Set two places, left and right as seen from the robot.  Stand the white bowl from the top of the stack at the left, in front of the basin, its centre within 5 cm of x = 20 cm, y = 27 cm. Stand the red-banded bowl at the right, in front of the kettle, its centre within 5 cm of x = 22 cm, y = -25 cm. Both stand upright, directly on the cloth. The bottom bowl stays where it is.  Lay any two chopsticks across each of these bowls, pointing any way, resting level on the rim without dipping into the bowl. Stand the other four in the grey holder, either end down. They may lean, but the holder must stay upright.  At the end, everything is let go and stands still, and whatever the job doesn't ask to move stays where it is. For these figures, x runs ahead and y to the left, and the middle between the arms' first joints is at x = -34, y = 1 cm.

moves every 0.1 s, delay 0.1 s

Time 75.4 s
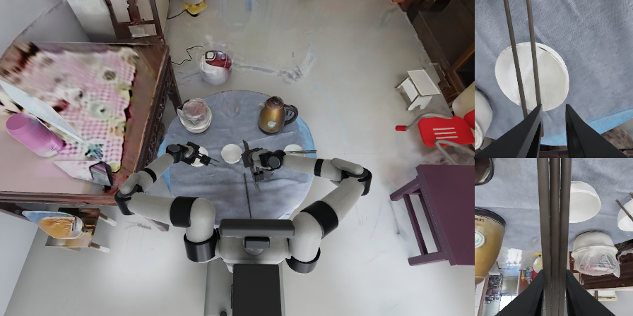C562 R512761398478578559406500466019e594685331 L443785404506597521457522412020e413695318

R508489506505500503490 L499497491
R509489506506500503490 L498497491
R510489507507501502490 L498498490
R510489507506501502490 L499498490
R508488506506500503490 L499498490
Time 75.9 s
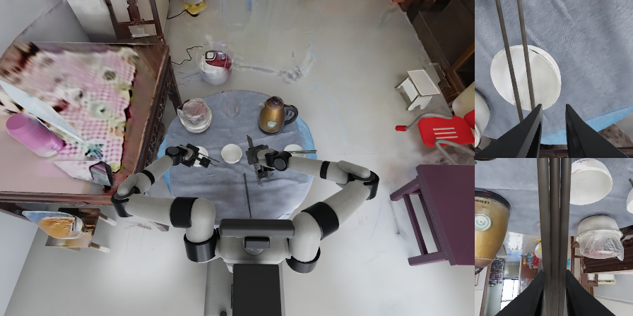C562 R516756401476571567406500466019e597683327 L443784401506597521457522412020e412693315

R509487507507500503490 L499497491
R507492504505500502490 L499498493
R507492504504500502490 L499498492
R508491506506500502490 L499498490
R510489508507500502490 L499498489
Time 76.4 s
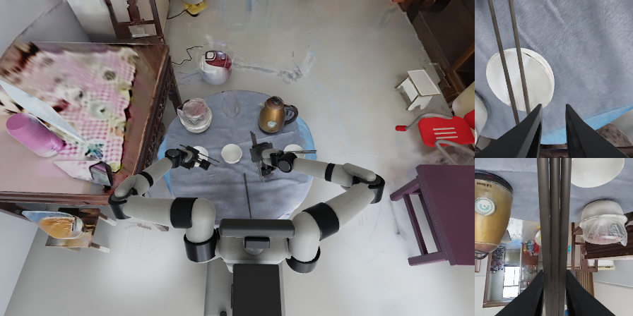C562 R520751404473563573406500465019e600682324 L443784397506597521457522412020e411691313

R511490507506500503490 L498497490
R510490506506500503490 L498497490
R510492506506501503490 L499497491
R509493506506500503490 L499498490
R509494506506500503490 L499498490
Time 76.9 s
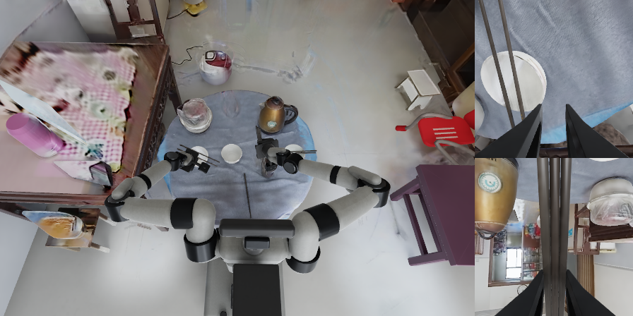C562 R524746408471553580406500466019e602681320 L443783393506597521457522412020e410688310

R511495506506500502490 L499498490
R510495505505500502490 L499497491
R510496505505501502490 L499498491
R509497505505501502490 L499498492
R508498504504500502490 L498498492
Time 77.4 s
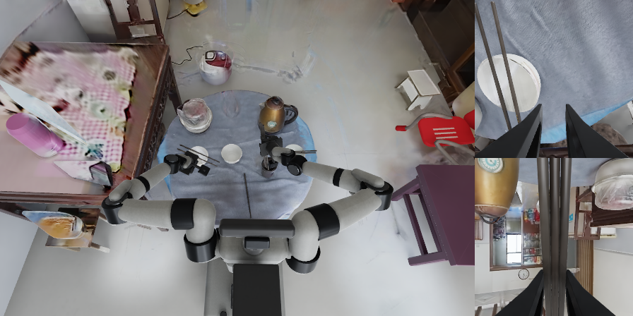C562 R528742411469543585406500465019e604681318 L443782389506597521457522412020e410686308

R507499503 L499498494
R506499503502501501490 L499499495
R506498503503500502490 L499499495
R507498504503500502490 L500499494
R507499504503501501490 L499498494
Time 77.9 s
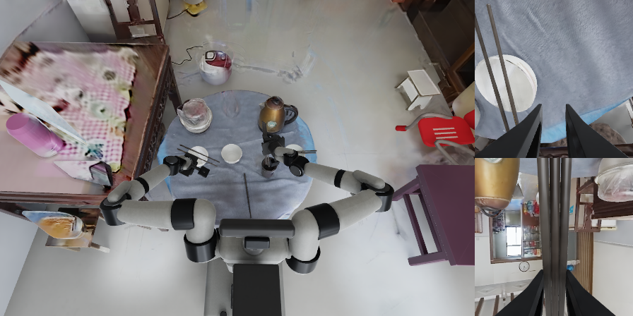C562 R530741412468538586406500465019e604682317 L442782388506597521457522412020e409685307

R505498503503501501490 L499498495
R505497503503500501490 L499499495
R507498503 L500499495
R507499503502500501490 L500499495
R505498503503500502490 L499499496
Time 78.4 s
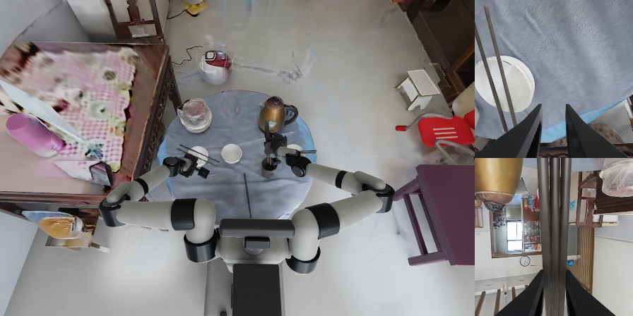C562 R533740413467535588406500465019e605682317 L442782386506597521457522412020e409684306

R505498503503501501490 L499499495
R505498502503501501490 L499499494
R506497503503501501490 L499499495
R507499504 L499499496
R506499503502500501490 L500499495
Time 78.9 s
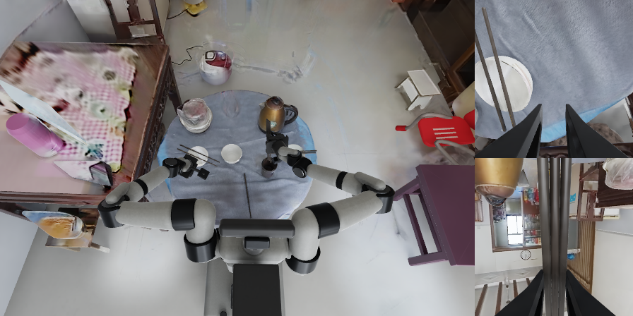C562 R534739415467531589406500466019e605683317 L442781385506597521457522412020e409684305

R503499501 L500499496
R502500500 L499499497
L499499498
L499499498
L499499498
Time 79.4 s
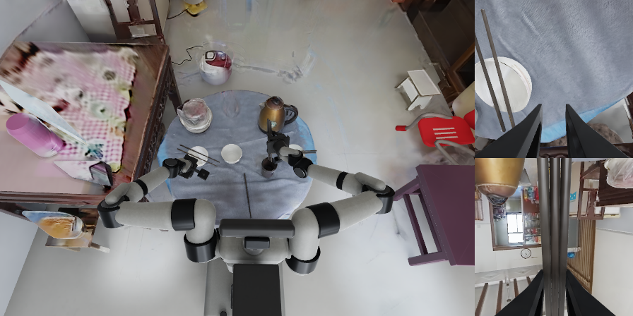C562 R535739415467529590406500465019e605683316 L442781384506597521457522412020e409683305

L499499498
hold
hold
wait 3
R501506500
R501512499
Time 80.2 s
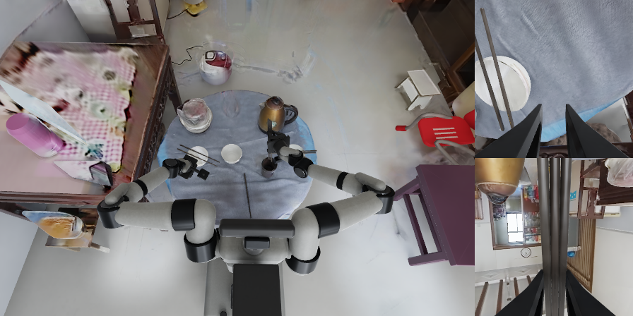C562 R535739415467529590406500465019e605684316 L442781384506598521458522412020e409683304

R500516499
R497516498
R496517497
R497512498
R498513498
